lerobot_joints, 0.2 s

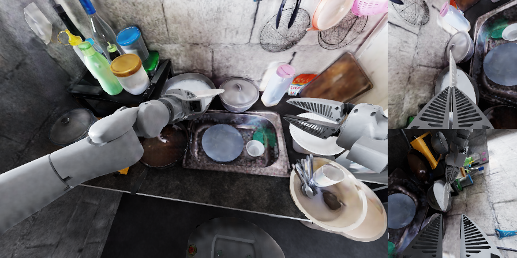R joints -25 -59 -13 -128 -3 -7 49, 588 -41 398, 61 71 -36, 42 10 90, 39. L joints -67 73 124 -117 -29 34 -16, 708 258 288, 76 -19 -62, -65 -17 -74, 3. Base. Camera 290 163 764, 50 13 -86, 13 -99 -8
{"right_j1.pos": -25.3, "right_j2.pos": -58.5, "right_j3.pos": -13.0, "right_j4.pos": -128.3, "right_j5.pos": -3.2, "right_j6.pos": -7.2, "right_j7.pos": 49.2, "right_grip.pos": 33, "left_j1.pos": -66.6, "left_j2.pos": 72.5, "left_j3.pos": 123.7, "left_j4.pos": -117.1, "left_j5.pos": -29.1, "left_j6.pos": 34.2, "left_j7.pos": -15.7, "left_grip.pos": 3, "forward.pos": 0.0, "left.pos": 0.0, "turn_left.pos": 0.0}

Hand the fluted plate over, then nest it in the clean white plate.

{"right_j1.pos": -25.3, "right_j2.pos": -58.5, "right_j3.pos": -13.0, "right_j4.pos": -128.3, "right_j5.pos": -3.2, "right_j6.pos": -7.2, "right_j7.pos": 49.2, "right_grip.pos": 34, "left_j1.pos": -68.9, "left_j2.pos": 77.3, "left_j3.pos": 125.4, "left_j4.pos": -117.6, "left_j5.pos": -21.6, "left_j6.pos": 24.4, "left_j7.pos": -19.8, "left_grip.pos": 0, "forward.pos": -0.2, "left.pos": -0.1, "turn_left.pos": 0.0}
